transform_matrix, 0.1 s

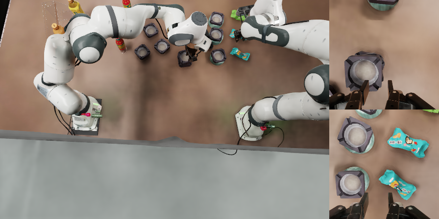R 432 -400 182, 0 0 -100, 25 -97 0, 36. L 316 -103 152, -2 0 -100, -93 -37 2, 35. Camera -202 12 1210, 18 1 -98, 6 -100 0
right matrix: 0.968 0.250 -0.001 0.432 0.250 -0.968 -0.002 -0.400 -0.002 0.002 -1.000 0.182; gripper: 0.036
left matrix: 0.371 -0.928 -0.018 0.316 -0.928 -0.371 -0.003 -0.103 -0.004 0.017 -1.000 0.152; gripper: 0.035

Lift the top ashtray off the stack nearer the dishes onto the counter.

right matrix: 0.968 0.251 -0.001 0.432 0.251 -0.968 -0.003 -0.400 -0.002 0.002 -1.000 0.182; gripper: 0.035
left matrix: 0.372 -0.928 -0.008 0.316 -0.928 -0.372 -0.008 -0.103 0.005 0.010 -1.000 0.107
